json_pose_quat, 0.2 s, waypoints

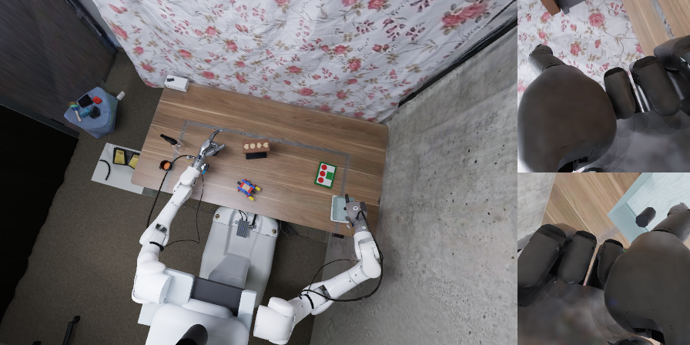R 472 -533 133, 14 -28 -95, -99 -14 -10, 95, tips -39 -118 235, -39 -230 231, 0 -139 141, 17 -145 132, 34 -150 121. L 661 201 156, 43 -90 10, 84 36 -40, 97, tips -55 117 234, -58 232 229, -8 139 139, 10 147 132, 30 150 125. Camera 310 -83 1305, 19 5 -98, 25 -97 0
{"right": {"position": [0.472, -0.533, 0.133], "rotation": [0.059, 0.740, -0.654, 0.144], "gripper": 0.095, "thumb": [-0.039, -0.118, 0.235], "index": [-0.039, -0.230, 0.231], "middle": [0.000, -0.139, 0.141], "ring": [0.017, -0.145, 0.132], "little": [0.034, -0.150, 0.121]}, "left": {"position": [0.661, 0.201, 0.156], "rotation": [0.533, 0.232, 0.630, -0.515], "gripper": 0.097, "thumb": [-0.055, 0.117, 0.234], "index": [-0.058, 0.232, 0.229], "middle": [-0.008, 0.139, 0.139], "ring": [0.010, 0.147, 0.132], "little": [0.030, 0.150, 0.125]}}

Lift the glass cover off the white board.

{"right": {"position": [0.471, -0.533, 0.128], "gripper": 0.077, "thumb": [-0.037, -0.123, 0.236], "index": [-0.037, -0.224, 0.233]}}
